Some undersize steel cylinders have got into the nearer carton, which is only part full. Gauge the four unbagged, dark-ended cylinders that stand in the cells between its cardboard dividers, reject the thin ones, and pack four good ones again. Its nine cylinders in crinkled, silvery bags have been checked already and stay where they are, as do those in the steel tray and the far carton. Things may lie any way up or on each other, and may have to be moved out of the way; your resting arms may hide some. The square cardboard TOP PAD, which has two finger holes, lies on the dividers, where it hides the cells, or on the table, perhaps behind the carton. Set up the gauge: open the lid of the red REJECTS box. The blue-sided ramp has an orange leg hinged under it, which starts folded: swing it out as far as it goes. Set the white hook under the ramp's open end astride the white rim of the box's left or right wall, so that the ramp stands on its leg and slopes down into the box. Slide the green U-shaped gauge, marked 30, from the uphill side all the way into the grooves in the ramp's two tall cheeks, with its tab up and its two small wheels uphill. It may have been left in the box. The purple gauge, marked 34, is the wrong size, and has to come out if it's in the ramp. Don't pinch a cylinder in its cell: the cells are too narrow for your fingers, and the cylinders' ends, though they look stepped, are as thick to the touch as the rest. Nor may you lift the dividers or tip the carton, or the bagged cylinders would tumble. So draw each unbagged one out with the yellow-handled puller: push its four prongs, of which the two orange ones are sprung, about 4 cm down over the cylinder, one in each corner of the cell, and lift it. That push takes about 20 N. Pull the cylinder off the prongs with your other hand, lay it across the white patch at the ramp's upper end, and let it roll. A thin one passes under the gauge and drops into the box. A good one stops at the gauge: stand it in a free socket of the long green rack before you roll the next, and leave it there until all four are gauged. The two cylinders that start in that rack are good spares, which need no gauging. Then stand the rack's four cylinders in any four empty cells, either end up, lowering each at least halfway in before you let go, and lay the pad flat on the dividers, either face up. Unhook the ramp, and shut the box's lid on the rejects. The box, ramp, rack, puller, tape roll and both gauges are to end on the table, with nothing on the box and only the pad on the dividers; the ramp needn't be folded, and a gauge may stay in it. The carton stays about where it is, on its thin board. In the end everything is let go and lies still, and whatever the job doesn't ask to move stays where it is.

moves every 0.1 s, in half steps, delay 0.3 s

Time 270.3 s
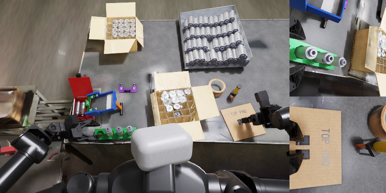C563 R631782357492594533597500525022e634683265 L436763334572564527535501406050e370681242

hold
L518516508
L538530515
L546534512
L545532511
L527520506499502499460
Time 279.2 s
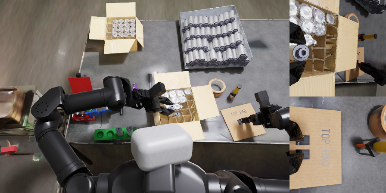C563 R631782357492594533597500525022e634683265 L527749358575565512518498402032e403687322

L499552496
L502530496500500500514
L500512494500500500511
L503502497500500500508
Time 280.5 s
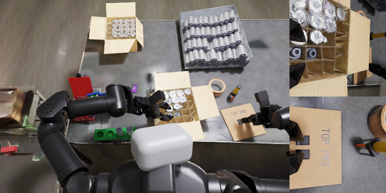C563 R631782357492594533597500525022e634683265 L527757356575565513518499402041e401690320

L445444475503492500500
L427480467500492500500
L417496468503494500500
L396508465500492500500
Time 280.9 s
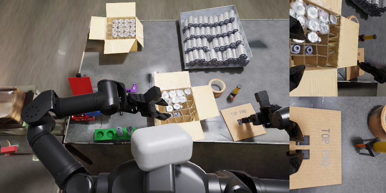C563 R631782357492594533597500525022e634683265 L520743352575565516522500402049e395684316

L384508462499492501500
L375508470499492501500
L377506471499492501500
L378522476499490501500
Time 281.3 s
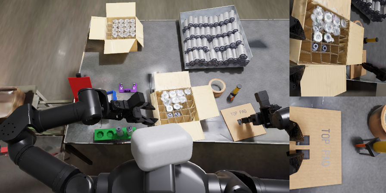C563 R631782357492594533597500525022e634683265 L502740345574564520526501403050e381682299

L384536476500492500500
L391562475497492500500
L398578477496492501500
L403588477493494501500
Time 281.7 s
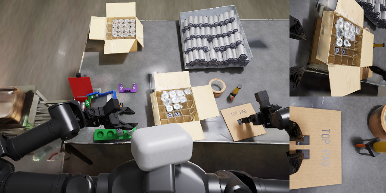C563 R631782357492594533597500525022e634683265 L478742340574563524529502404050e370682272

L409590477494494500500
L430572480496494501500
L451554482494494503500
L478528490
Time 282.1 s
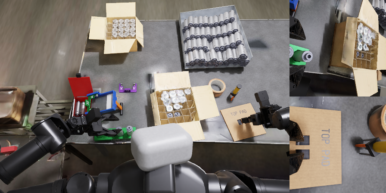C563 R631782357492594533597500525022e634683265 L459755337573563526532503405050e369682254

L489516494
L497506494
L497506494
L497506494
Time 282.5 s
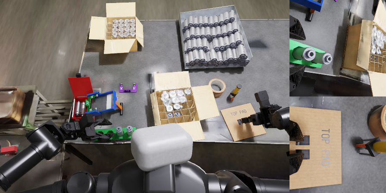C563 R631782357492594533597500525022e634683265 L451763335572564527535501406050e369682250

L497508494
L497508494
L497506497
L497504497
L497504497
L497504497
L497504497
L499504499
L500504497
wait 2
L518516505
L536530510
L545534508
L541534506
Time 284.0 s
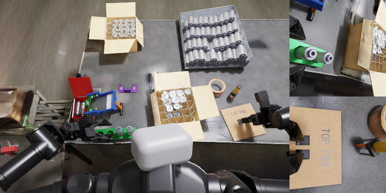C563 R631782357492594533597500525022e634683265 L451764335572564528535501406050e369682250

L524522503499502499460
L511508498499502499460
L501502499499500499460
L500502500500500500469
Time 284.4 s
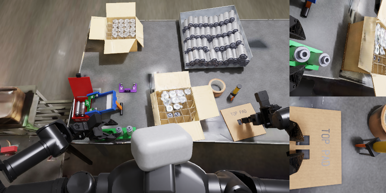C563 R631782357492594533597500525022e634683265 L459770337572564527535501406041e369684259

L501502499500500500468
L501502499500500500468
L503486500
L506470500
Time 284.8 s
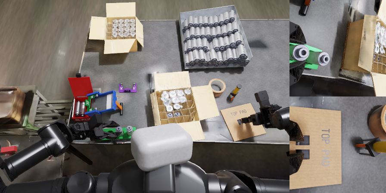C563 R631782357492594533597500525022e634683265 L459770337572564527534501406032e369684259

L506444503
L506428503
L509404513
L512384525501502499490
L517366536
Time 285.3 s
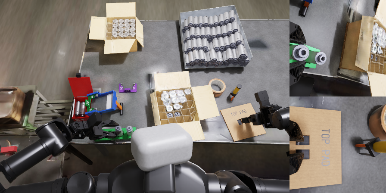C563 R631782357492594533597500525022e634683265 L458764337571565526535500406032e369683257

L518362541506504497490
L526370547504506499490
L530382554504506499490
L537418558503508497490
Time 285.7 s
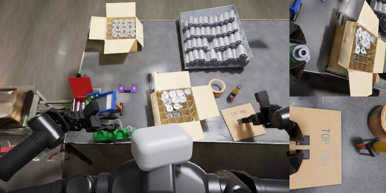C563 R631782357492594533597500525022e634683265 L460743340572565524534496406032e369682257

L540454559500506497490
L564480558496508498490
L592486563494510497490
L617490545494512497490
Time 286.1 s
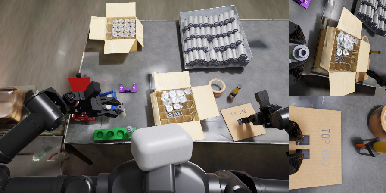C563 R631782357492594533597500525022e634683265 L466725350574564521531495405032e370679271

L626494526494512497490
L630502504493512498490
L629510496493510498490
L617536489494508497490
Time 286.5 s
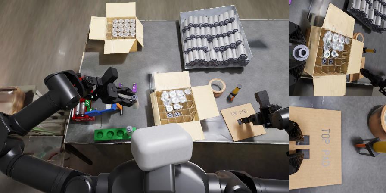C563 R631782357492594533597500525022e634683265 L484724360575564514525491404032e378677294

L605556488497506497490
L574554487496506498490
L553536490496506498490
L525512501
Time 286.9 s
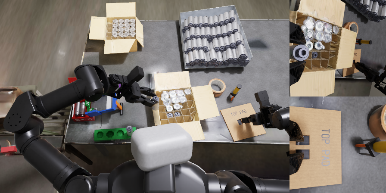C563 R631782357492594533597500525022e634683265 L508730360576564507520487403032e390677312

L513498499
L507490502
L507490502
L506490500
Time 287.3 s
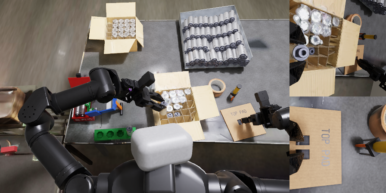C563 R631782357492594533597500525022e634683265 L516738358576565504518485403032e396681317

L506490500
L507490502
L507490502
L506490500
L507490499
L507490499
L507490502
L507490502
L511500498
L514512495
L507520493
L500518494
L500514497
L503514500
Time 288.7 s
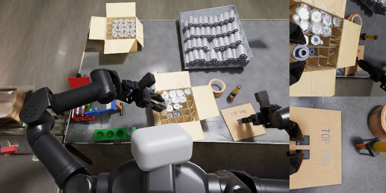C563 R631782357492594533597500525022e634683265 L517740358576565504518485403032e397682318

L504506502
L504498504
L504498507
L502500509
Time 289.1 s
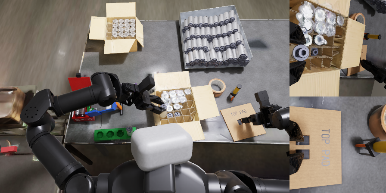C563 R631782357492594533597500525022e634683265 L516744357576565504518485403032e396684317

L506502500508500500490
L509498492514500501490
L508496485516502499490
L506498486514502498490
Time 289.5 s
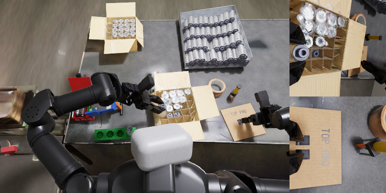C563 R631782357492594533597500525022e634683265 L516746358576565505518486403032e396685317

L506496492507500499490
L506494497
L504490502
L507490502
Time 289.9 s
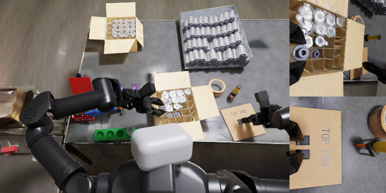C563 R631782357492594533597500525022e634683265 L517747356575565511518495402032e395685316

L507490502
L507490502
L507490502
L507490502
L504490502
L503492503
L501496501
